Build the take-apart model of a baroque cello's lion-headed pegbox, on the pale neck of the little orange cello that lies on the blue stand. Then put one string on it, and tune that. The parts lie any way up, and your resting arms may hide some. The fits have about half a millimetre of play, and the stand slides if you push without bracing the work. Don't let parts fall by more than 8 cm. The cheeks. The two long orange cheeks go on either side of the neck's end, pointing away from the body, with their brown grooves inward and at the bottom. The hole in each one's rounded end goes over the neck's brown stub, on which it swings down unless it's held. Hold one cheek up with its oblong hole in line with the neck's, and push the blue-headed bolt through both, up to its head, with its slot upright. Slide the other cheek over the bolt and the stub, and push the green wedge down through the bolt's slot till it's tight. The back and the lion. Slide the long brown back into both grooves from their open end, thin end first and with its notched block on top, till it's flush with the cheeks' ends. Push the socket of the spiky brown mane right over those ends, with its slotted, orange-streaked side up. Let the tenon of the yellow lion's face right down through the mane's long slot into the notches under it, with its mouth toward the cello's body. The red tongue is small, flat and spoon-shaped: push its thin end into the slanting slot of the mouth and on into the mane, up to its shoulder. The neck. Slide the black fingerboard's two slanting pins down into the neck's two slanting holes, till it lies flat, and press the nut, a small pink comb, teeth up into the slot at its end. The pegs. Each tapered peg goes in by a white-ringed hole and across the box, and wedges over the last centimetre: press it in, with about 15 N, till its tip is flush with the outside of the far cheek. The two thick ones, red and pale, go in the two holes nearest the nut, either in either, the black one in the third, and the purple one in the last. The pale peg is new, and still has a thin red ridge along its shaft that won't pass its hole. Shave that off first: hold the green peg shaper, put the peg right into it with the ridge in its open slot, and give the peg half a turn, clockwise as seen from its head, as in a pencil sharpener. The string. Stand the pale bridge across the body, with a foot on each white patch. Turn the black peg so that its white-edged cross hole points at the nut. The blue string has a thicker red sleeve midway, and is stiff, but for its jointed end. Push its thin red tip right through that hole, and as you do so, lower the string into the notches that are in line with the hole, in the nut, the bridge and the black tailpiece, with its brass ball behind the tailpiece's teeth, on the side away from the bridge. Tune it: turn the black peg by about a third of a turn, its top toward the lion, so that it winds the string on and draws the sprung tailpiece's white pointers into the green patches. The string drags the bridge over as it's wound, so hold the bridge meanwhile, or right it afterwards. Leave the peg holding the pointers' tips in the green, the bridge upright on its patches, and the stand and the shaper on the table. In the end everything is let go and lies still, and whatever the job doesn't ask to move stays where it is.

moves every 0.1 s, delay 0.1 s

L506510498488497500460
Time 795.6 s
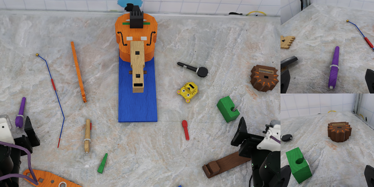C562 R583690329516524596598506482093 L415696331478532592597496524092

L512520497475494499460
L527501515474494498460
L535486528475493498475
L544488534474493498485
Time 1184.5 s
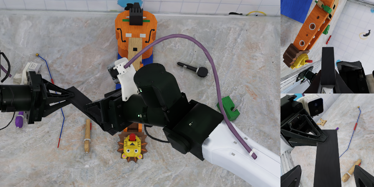C562 R475652325418548533556551565067 L464657330588541525530413540012

R477512506
R482508503
R485504503501501501500
R490500503
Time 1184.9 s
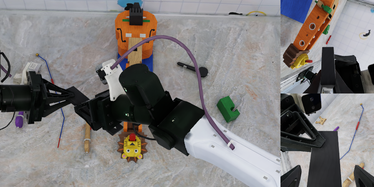C562 R471656326418548532556551566067 L464657330588541525530413540012

R493499502
R496499500
R496499500
R497500499
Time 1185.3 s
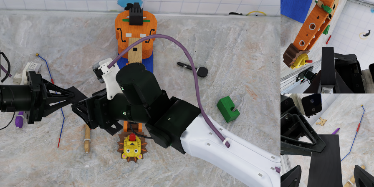C562 R470656327418548532555551566067 L464657330588541525530413540012

R497500499
R497500499
hold
hold
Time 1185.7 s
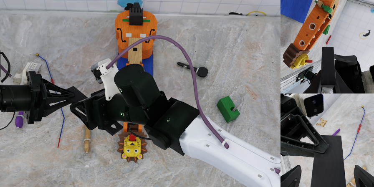C562 R469656326418547533556550566067 L464657330588541525530413540012

hold
hold
hold
R500501500500500500460
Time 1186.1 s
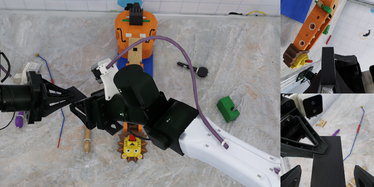C562 R469656327418547533556551565067 L464657330588541525530413540012

R500501500500500500460
R500501500500499500460
R500501499500499500463
R500501499500499500463
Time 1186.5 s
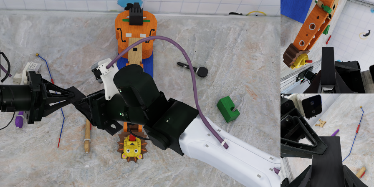C562 R469656327419547534557550565037 L464657331588541525530413540012

R500501500500499500463
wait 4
R501501501 L500500500500500500514
R502501502500500500490 L500500500500500500511
L500500500500500500509
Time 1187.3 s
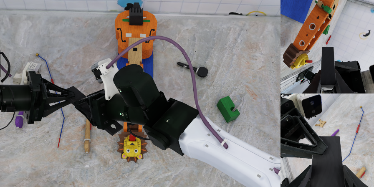C562 R469656327419548534557551565037 L464657331588542525530413540023

hold
R501498499 L488497491499501500500
R501498499 L476493482498503501500
R512503515503509495490 L470492484503504505500
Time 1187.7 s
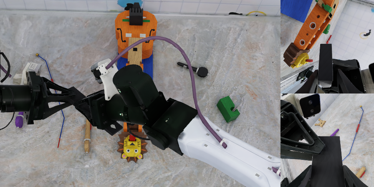C562 R469657327419548534557551565037 L462656329587543524531414540023

R524507531505518490490 L469493489507505508500
R537510550509529484490 L484503494514511516500
R548512564511536480490 L495512500520515523500
R554511571512540478490 L499517502524517528500
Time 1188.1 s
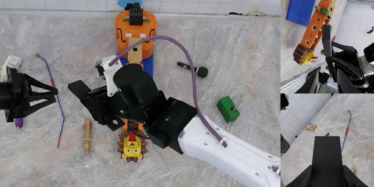C562 R474658336430551550571542557037 L455651329583549527544413523023

R558511570511541477490 L500518503526519530500
R558511567511541476490 L498515505527519531500
R558510564510541476490 L495512506529519531500
R555510558509537478490 L493510507530519531500
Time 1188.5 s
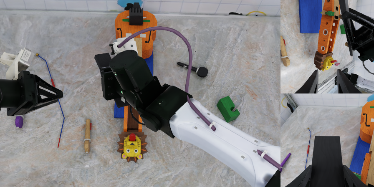C562 R486662359466553577594520528037 L457655330571565526569429488023

R552509552508534479490 L492507508531519531500
R545507542506528483490 L492502510534520531500
R537505534505523486490 L491498512536520531500
R528505523503516489490 L491497514537520531500
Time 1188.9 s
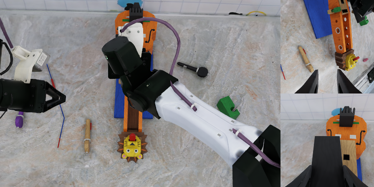C562 R493664372488551586599509508037 L458656330560574531578453459023

R522507517502512492490 L491498514537519531500
R518510513501508493490 L492502514535518531500
R515512513500507494490 L492504515535517532500
R514512514501506495490 L493502517535515532500
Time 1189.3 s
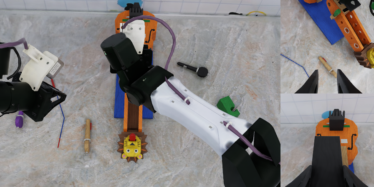C562 R495668375495551586600505503037 L458655331548576544574492434023

R513511515501506496490 L494500518536514532500
R513505511502505496490 L497497519537513532500
R512500508502505496490 L499496520538512531500
R511496506502505497490 L503494521539510531500
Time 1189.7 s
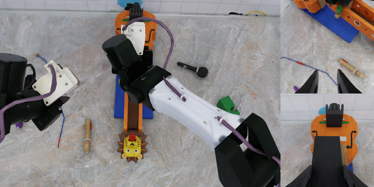C562 R496672378496551586600504502037 L461658332535571561554538425023

R511496505502505497490 L505492522539507531500
R511496505501505497490 L512491521540505531500
R511497505501505497490 L516489521541502530500
R510497504501504497490 L523493518539500527500
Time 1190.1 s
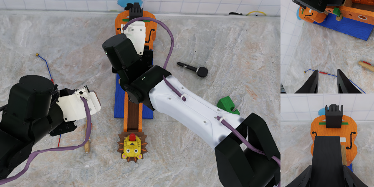C562 R497670379498550587600504500037 L469661333527558577526572436023

R509501502500503497490 L528494517537498525500
R506503500499502497490 L530500515530497521500
R503504499 L529508513524496518500
R501504498 L519510509517496512500
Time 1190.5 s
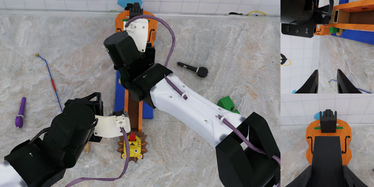C562 R499670379501549587600502498037 L482664333523545586505588453023

R500503498 L513510506511497508500
R500502498 L503504506508496504500
L498501506506495502500
L494500506505495501500
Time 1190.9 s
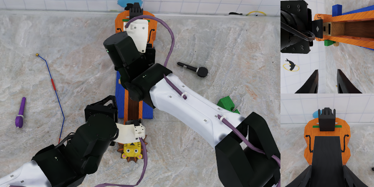C562 R499671379502550587600501498037 L487667334521541589498591459023

L494501505505495500500
L495501504504496500500
L495502504504496500500
L495503503502497500500
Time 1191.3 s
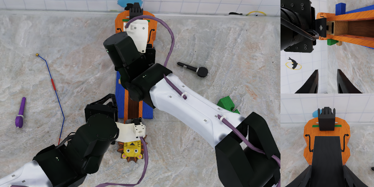C562 R499671379502550586600501498037 L486666334520539590499592461023

L496503502
L498501501
hold
hold
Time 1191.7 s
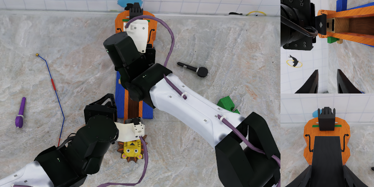C562 R499671379502550586600501498037 L485667335518537591500593462023

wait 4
R499502501
R499504503
R498504503
R498504502
R499503502
R498502502
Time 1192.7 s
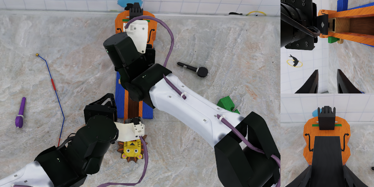C562 R499672379502551586600500498037 L485667335518537591500593462023

R499502502
R499502502
R499501502
R499501502
R499500502
R499499502
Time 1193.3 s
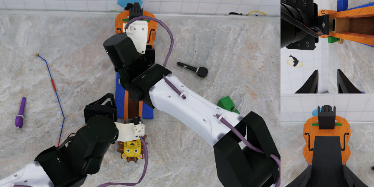C562 R499672379502551586600500498037 L485667335518537591500593462023

R499499502
hold
hold
hold
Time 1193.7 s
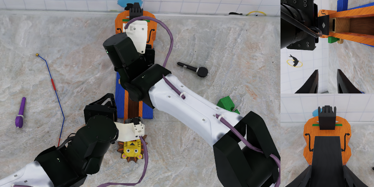C562 R499672379502550586600501498037 L485667335518537591499593462023

R499499502
R499499502
R500499501
R500499500
hold
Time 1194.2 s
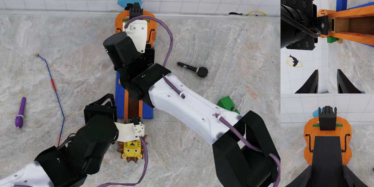C562 R499672380501550587600501498037 L486667335518538591499592462023

hold
R500500500
R500501501
R500501500
R500502500
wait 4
R500502501
R500503501
R500503501
R500503500
R500506502
R500509504
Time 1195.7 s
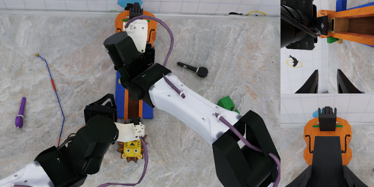C562 R499673381501550587600501498037 L486667335518538591499592462023

R500508503
R499507501
R499507501
R499507501
R499507501
R499507501
R499506501
R499507501
R497503498500499499490
R496500495
R496500495
R496500495
R497504496499499499490
R497508496498499498490
R500510497498499498490
R503512499497500498490
